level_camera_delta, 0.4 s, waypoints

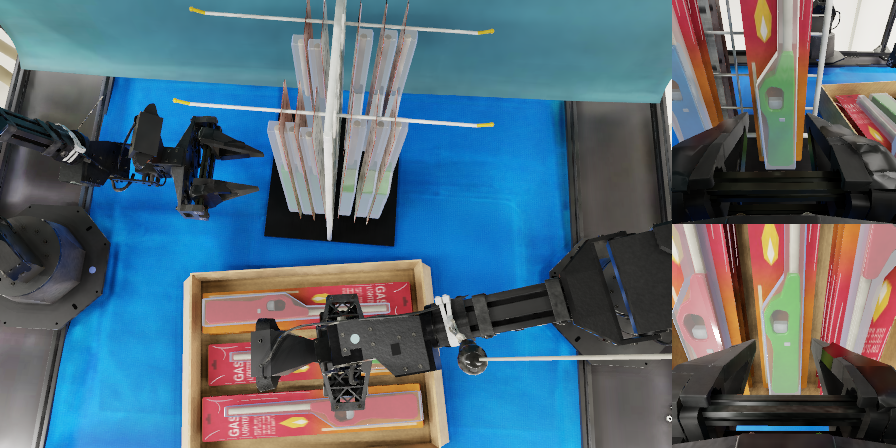R 20 826 27, 2 100 -2, -5 2 100, 49. L -119 760 293, 100 -1 -7, -7 -1 -100, 50. Camera 916, 1 96 27, 100 -1 0

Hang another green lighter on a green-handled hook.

R501552502502499501501 L500500500500500500501
